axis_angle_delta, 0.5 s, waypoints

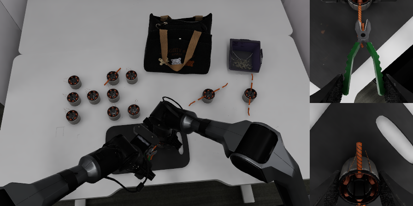R 277 23 32, 0 1 -100, -70 -72 -1, 46. L 184 105 108, 10 -10 -99, -70 -72 0, 48. Camera -3 56 897, 44 -2 -90, -7 -100 -1

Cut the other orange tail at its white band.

right position: 0.0 -0.1 -0.2; rotation: -0.13 -0.88 -0.46 0.3; gripper: 0.1
left position: 0.0 0.4 -0.4; rotation: 0.87 0.47 0.13 0.7; gripper: 0.0
